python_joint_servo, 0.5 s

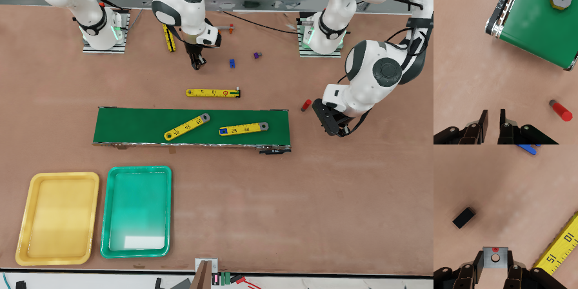R joints 79 11 -10 -139 -2 149 -53, 177 -70 73, 1 -1 -100, 83 56 0, 34. L joints -31 2 20 -134 -2 136 56, 499 428 162, 0 0 -100, -91 -41 1, 20. Camera 865 19 1036, -32 1 -95, -1 100 1
right.servo_j([1.376, 0.194, -0.174, -2.425, -0.036, 2.601, -0.925])
right.gripper.move(0.034)
left.servo_j([-0.538, 0.041, 0.354, -2.332, -0.028, 2.371, 0.977])
left.gripper.move(0.020)

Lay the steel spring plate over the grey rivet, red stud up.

right.servo_j([1.300, 0.153, -0.273, -2.448, 0.029, 2.592, -0.718])
right.gripper.move(0.000)
